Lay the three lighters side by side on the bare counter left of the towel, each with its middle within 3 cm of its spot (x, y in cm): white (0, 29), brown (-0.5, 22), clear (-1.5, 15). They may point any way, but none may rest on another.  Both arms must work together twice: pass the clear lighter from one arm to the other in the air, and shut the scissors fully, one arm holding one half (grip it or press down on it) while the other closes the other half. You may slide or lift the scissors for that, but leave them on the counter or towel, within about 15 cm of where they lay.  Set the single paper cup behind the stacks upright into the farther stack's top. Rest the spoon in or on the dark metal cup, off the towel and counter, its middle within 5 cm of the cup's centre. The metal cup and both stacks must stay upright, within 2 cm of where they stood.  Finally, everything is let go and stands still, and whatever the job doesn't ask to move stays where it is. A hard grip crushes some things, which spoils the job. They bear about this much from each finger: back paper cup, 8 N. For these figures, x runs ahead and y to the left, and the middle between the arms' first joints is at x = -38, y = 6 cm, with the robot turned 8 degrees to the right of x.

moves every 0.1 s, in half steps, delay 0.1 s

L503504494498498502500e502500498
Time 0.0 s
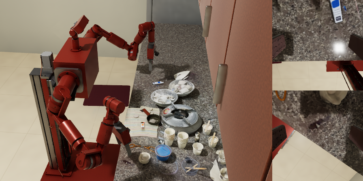C534 R483788540522598503551491414094e451766501 L525784740500600499488499401094e496760768

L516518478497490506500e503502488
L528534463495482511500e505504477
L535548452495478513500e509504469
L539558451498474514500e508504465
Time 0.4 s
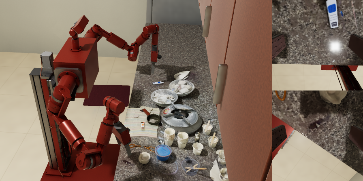C534 R483788540522598503551491414094e451766501 L530791734493600496499496400094e497760764

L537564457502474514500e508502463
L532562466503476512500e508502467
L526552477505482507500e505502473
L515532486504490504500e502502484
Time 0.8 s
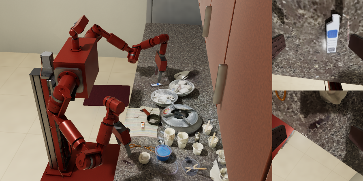C534 R483788540522598503551491414094e451766501 L537804728484599497517499401094e498761759

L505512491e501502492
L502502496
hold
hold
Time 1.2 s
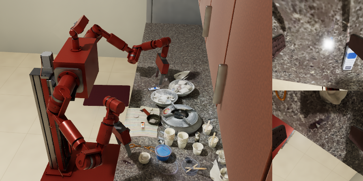C534 R483788540522598503551491414094e451766501 L538806727484599497519500402094e498761757

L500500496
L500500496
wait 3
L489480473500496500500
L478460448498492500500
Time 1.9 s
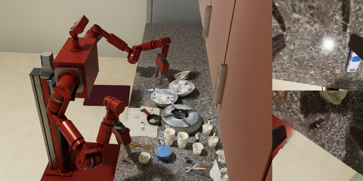C534 R483788540522598503551491414094e451766501 L538805726484599497520501402094e499761756

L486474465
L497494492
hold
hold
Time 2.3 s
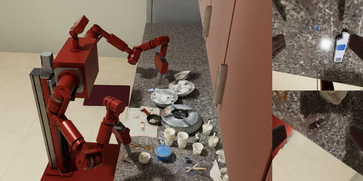C534 R483788540522598503551491414094e451766501 L535801720484599496522499403094e499761750

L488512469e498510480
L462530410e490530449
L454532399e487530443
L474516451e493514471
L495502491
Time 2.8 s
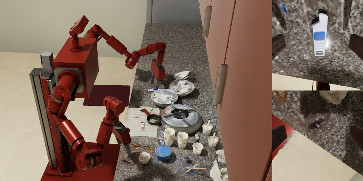C534 R483788540522598503551491414094e451766501 L529805705484599496522499403094e498765744

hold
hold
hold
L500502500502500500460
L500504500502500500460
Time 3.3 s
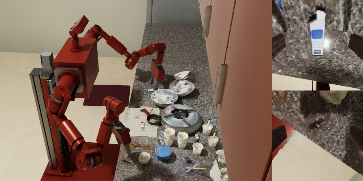C534 R483788540522598503551491414094e451766501 L529806705484599496522500402086e497765744

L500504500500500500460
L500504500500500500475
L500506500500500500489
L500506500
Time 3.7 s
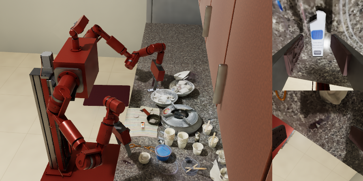C534 R483788540522598503551491414094e451766501 L529806705484599496522500403038e497765744

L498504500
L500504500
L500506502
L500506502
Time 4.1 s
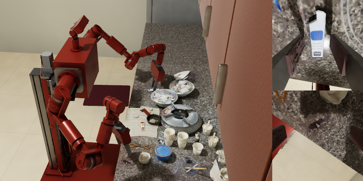C534 R483788540522598503551491414094e451766501 L528807705484599496523500403036e497766744

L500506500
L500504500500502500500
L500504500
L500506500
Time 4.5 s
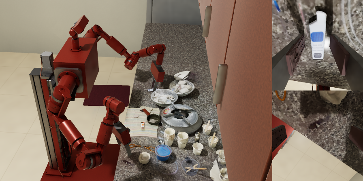C534 R483788540522598503551491414094e451766501 L529808705484599496522499402036e496767744

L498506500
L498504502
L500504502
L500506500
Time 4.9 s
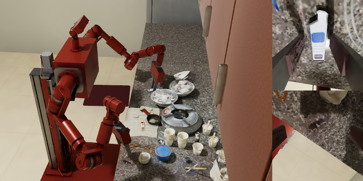C534 R483788540522598503551491414094e451766501 L528809705484599496522500402036e496767744

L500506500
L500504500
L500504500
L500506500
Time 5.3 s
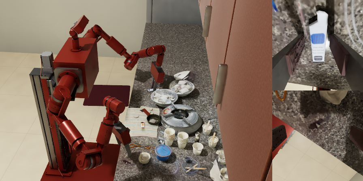C534 R483788540522598503551491414094e451766501 L528810705484599496522500402036e496767745

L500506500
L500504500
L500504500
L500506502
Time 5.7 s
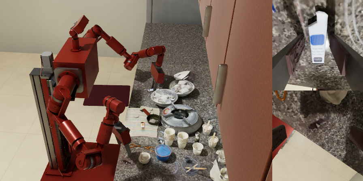C534 R483788540522598503551491414094e451766501 L528811705484599496522499402036e496768745

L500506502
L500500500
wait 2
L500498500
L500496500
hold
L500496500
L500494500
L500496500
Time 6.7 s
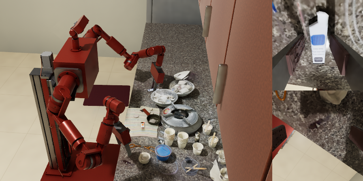C534 R483788540522598503551491414094e451766501 L528811705484599496521500402036e496768745

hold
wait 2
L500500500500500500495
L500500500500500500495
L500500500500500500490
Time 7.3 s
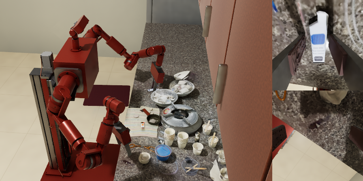C534 R483788540522598503551491414094e451766501 L528810705484599496521500402032e496767745

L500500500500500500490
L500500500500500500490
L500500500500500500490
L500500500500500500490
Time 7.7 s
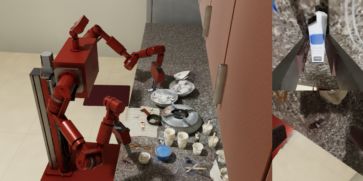C534 R483788540522598503551491414094e451766501 L528810705484599496521500402021e496767745

L498500500500500500495
L500500500500500500495
L500478500500500500495
L500456500500500500505
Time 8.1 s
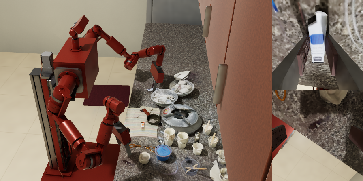C534 R483788540522598503551491414094e451766501 L528809705484599496521500402021e496767744

L472452505500516500500
L445452510500532500500
L467474508500522500500
L494496503e503496510
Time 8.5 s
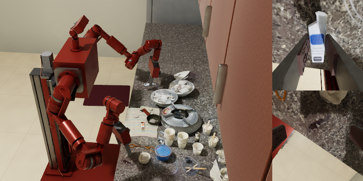C534 R483788540522598503551491414094e451766501 L522800706484599498509500400021e497765744

hold
hold
hold
hold
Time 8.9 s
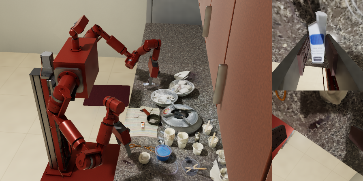C534 R483788540522598503551491414094e451766501 L521799706484599499507500400021e497765747

L490508503500502498500e498504518
L459528509500512496500e492510557
L423544517500520500500e485512582
L424538519502516504500e486506568
L463518510502506502500e493502529
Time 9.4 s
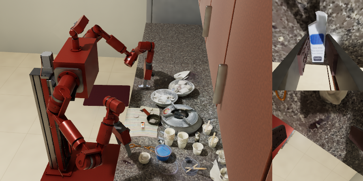C534 R483788540522598503551491414094e451766501 L511806708484599500498500400021e496766755

L494504503
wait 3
L500502500
L500504500
L500506500
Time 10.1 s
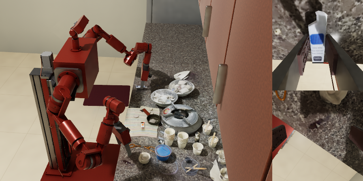C534 R483788540522598503551491414094e451766501 L508807709484599501496500400021e495767759

L500506500
L500504502
L498506502
L500506500
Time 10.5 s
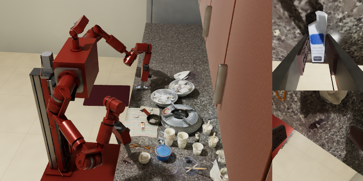C534 R483788540522598503551491414094e451766501 L508808709484599501496500400021e495767759

L500504500
L500504500
L500506500
L500506500e501494510
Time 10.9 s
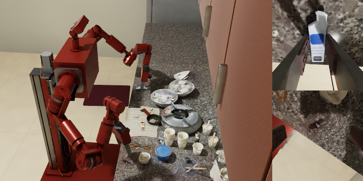C534 R483788540522598503551491414094e451766501 L508809709484599501496500400021e494767759

L500504500e503492512
hold
hold
hold
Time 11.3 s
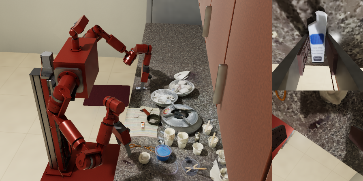C534 R483788540522598503551491414094e451766501 L508810709484599501496500400021e495767760

hold
L500500500500502500514
L500500500498502500514
L500500500498500500505
hold
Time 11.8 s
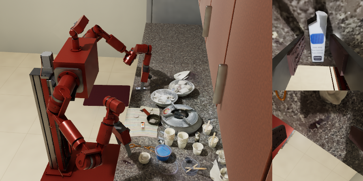C534 R483788540522598503551491414094e451766501 L508810709484599501496500400035e495766761

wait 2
L500482500
L500464500
L502454468498516498500
L504448433496532498500
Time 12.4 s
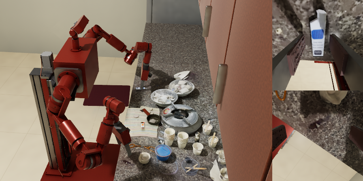C534 R483788540522598503551491414094e451766501 L508805708484599501493499400035e497764758

L507444423494538497500
L507444423492538497500
L505444423494536497500
L505444423494536497500
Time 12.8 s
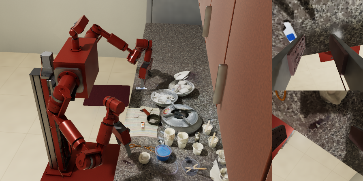C534 R483788540522598503551491414094e451766501 L509793692486599500466495406035e503754744

L505444423492536497500
L506444425494536497500
L503468457496520498500e499478452
L501492490e496504482
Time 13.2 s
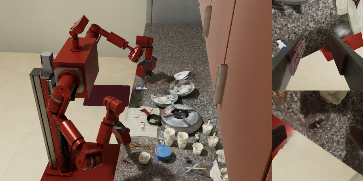C534 R483788540522598503551491414094e451766501 L511782677488599499443492418035e505744731

hold
hold
hold
L499504490500504500500e499500494
L498518468498510502500e496500480
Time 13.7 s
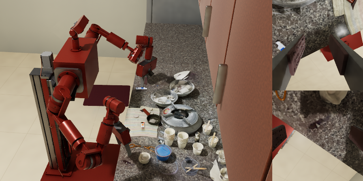C534 R483788540522598503551491414094e451766501 L511782676488599498442492419035e504745728

L499534440494518503500e492504467
L501546421492526501500e489504455
L502556413494532501500e484502445
L504562413494532499500e481500442
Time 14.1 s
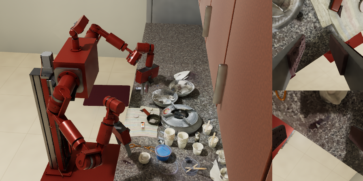C534 R483788540522598503551491414094e451766501 L511790662486599497430488430035e503745721

L507560419493532495500e480500446
L508552433495530493500e480500452
L508540449497522492500e484500464
L505524471499514494500e490498479
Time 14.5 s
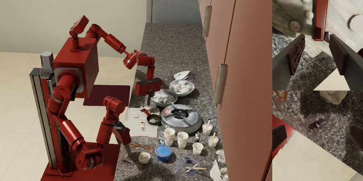C534 R483788540522598503551491414094e451766501 L513802646489599496415488449035e499745710

L501510490e497500492
hold
hold
hold
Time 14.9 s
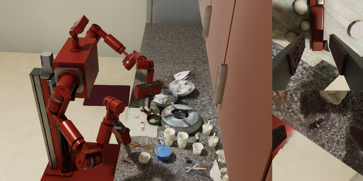C534 R483788540522598503551491414094e451766501 L513804644491599496413490453035e497745708

hold
L500502500
L500506500
L500506500
L500506500e489522493
L500506500e487524491
L498506500
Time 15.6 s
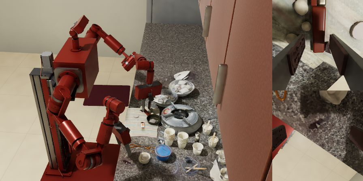C534 R483788540522598503551491414094e451766501 L513806644491600496413490453035e496747707

L500506500
L500506500
L500504500
L500504500
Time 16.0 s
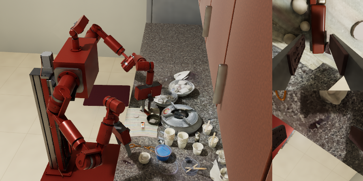C534 R483788540522598503551491414094e451766501 L513807644491599496413490453035e496749707

L500506500
L500506500
L500504500
L500504500e494512497
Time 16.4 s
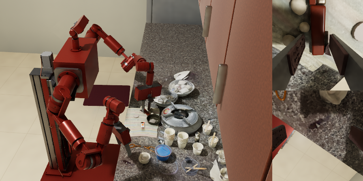C534 R483788540522598503551491414094e451766501 L513808644491599496413490453035e495749706

L500506500e494512497
L500504500
hold
hold
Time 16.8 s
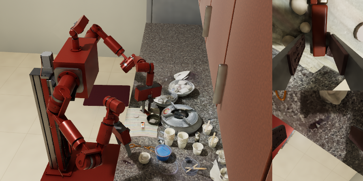C534 R483788540522598503551491414094e451766501 L513809644491599496412490453035e495751706

hold
L498500500498500500495
L500500500498500500495
L500500500500500500490
L500500500500500500490
L500500500500500500490
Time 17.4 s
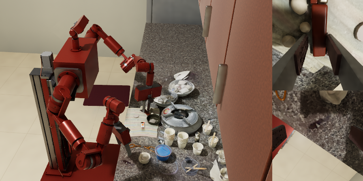C534 R483788540522598503551491414094e451766501 L513809644491599496412490453024e495751706

L500500500500500500490
L500500500500500500490
L500500500500500500495
L500500500500500500495
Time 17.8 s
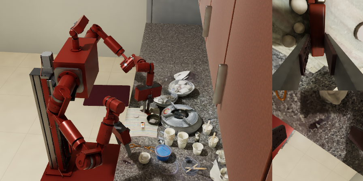C534 R483788540522598503551491414094e451766501 L513809644491599496412490453019e495751707

L485478508500500500495
L470456516500500500505
L476450539500484500500
L489448560500466500500
